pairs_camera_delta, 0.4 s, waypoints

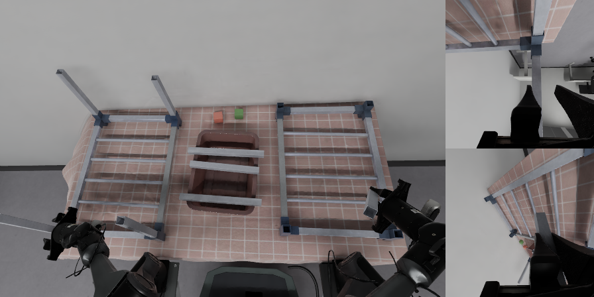R 414 126 719, -5 -27 96, -35 91 24, 20. L -511 248 790, -80 10 60, -19 90 -40, 49. Camera 941, -9 -42 -90

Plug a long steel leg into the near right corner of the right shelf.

R: position x=+61 y=+31 z=-26 rotation rx=-4.2 ry=+6.3 rz=+30.7 grip=-20 | L: position x=+0 y=+0 z=+0 grip=+1
